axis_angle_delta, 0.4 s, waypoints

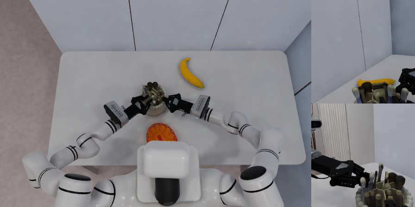R 411 -22 126, 46 85 -24, 88 -48 -1, 0. L 405 47 149, 65 -72 -27, -75 -65 -7, 17. Camera -35 30 1269, 35 -1 -94, -3 -100 0

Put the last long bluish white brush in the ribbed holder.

right position: 0.0 -0.1 0.1; rotation: -0.87 0.41 -0.28 1.0
left position: -2.9 3.3 1.4; rotation: 0.62 0.35 0.70 0.4; gripper: 5.0
